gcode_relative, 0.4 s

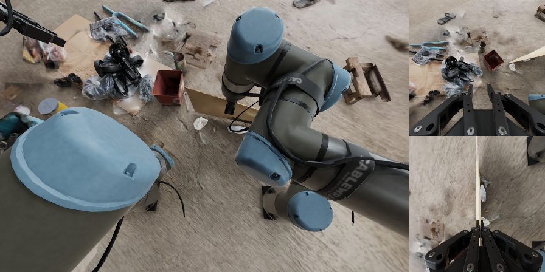R 338 -53 282, 20 -4 -98, -96 18 -20, 4. L 429 472 438, 35 -24 -91, -57 -82 0, 40. Camera 57 10 749, 31 5 -95, 6 -100 -3

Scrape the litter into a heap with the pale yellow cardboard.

T1 G91 G1 X16.0 Y-48.5 Z28.8 A1.0 B8.4 C24.9 S0.0
T2 G91 G1 X0.0 Y0.0 Z0.0 A0.0 B0.0 C0.0 S40.1
